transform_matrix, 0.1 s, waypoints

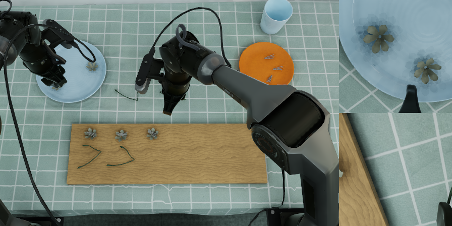R 325 -25 54, 2 6 -100, 95 -32 0, 2. L 378 272 69, 0 0 -100, -69 -72 0, 43. Camera -2 10 847, 34 -3 -94, -3 -100 2
right matrix: 0.316 0.949 0.017 0.325 0.947 -0.317 0.061 -0.025 0.063 -0.003 -0.998 0.054; gripper: 0.002
left matrix: 0.722 -0.692 0.001 0.378 -0.692 -0.722 -0.002 0.272 0.002 0.001 -1.000 0.069; gripper: 0.043

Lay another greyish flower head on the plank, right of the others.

right matrix: 0.315 0.948 0.038 0.327 0.946 -0.317 0.073 -0.026 0.081 0.013 -0.997 0.068; gripper: 0.000
left matrix: 0.726 -0.687 0.007 0.377 -0.687 -0.726 -0.002 0.272 0.007 -0.004 -1.000 0.069
